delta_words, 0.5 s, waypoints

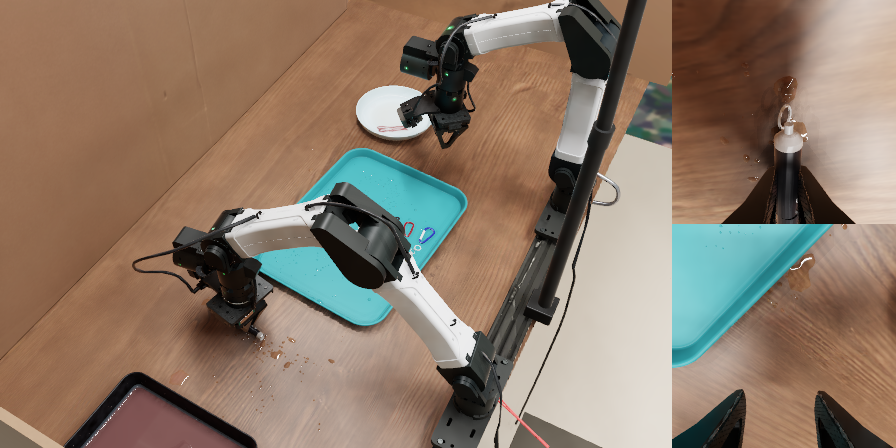R 225 1022 1128, 2 100 0, -20 0 98, 39. L -161 1102 718, 3 100 -2, 65 0 76, 12. Camera 1120, 0 76 66, 100 0 0

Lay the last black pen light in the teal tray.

R right 0 open 1 L right 9 up 78 away 26 tipaway 2 cw 16 tipleft 5 close 6
